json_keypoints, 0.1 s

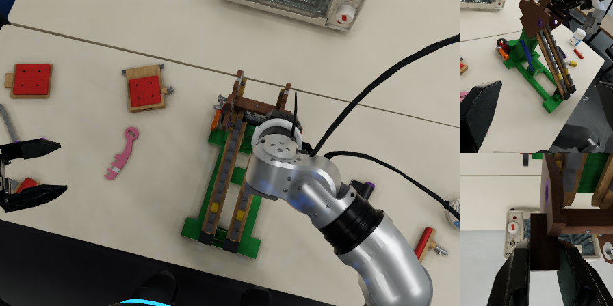R 373 -67 199, 65 -4 -76, 6 100 0, 18. L 223 226 218, 47 -85 -25, -71 -53 46, 81. Camera 143 -40 808, 25 6 -97, 23 -97 0
{"right": {"points": [295.7, -62.7, 290.2, 372.1, -86.4, 198.8, 374.2, -48.5, 198.6]}, "left": {"points": [166.3, 327.9, 248.0, 187.2, 199.6, 241.5, 258.8, 253.3, 195.0]}}

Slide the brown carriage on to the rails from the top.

{"right": {"points": [290.5, -65.7, 289.0, 368.1, -82.3, 198.4, 369.9, -62.4, 198.6]}, "left": {"points": [166.3, 328.0, 247.8, 186.9, 199.5, 241.4, 259.1, 253.6, 194.5]}}
